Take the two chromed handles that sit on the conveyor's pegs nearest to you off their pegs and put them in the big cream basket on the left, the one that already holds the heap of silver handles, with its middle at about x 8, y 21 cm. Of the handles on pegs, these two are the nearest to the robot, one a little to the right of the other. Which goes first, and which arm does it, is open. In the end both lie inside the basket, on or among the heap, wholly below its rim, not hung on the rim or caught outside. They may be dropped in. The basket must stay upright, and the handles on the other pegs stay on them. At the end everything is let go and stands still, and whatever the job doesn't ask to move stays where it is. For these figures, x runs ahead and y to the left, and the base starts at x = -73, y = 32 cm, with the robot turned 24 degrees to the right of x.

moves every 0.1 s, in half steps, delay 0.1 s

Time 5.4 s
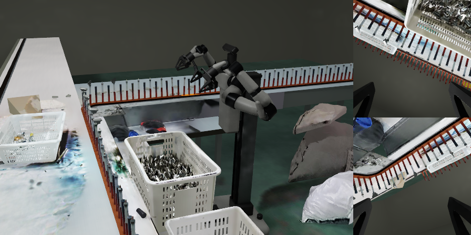C520 R498614822423562484489462408089e579642877 L523614700423562484548539421089e619643681

B517489496
B517489496
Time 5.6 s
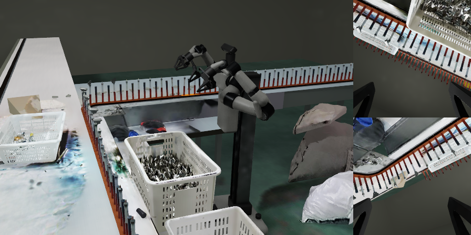C520 R496614823423562484488462408089e577642878 L520614701423562484548539421089e616643682

B517489496
B517489495
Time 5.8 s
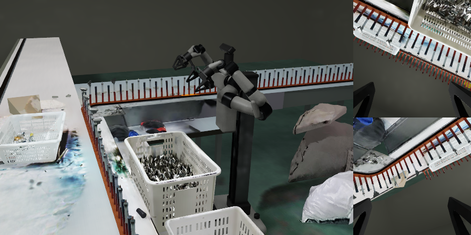C520 R494614825423562485488462408089e575642879 L518614702423562484547539421089e614643683

B517489495
B517489495
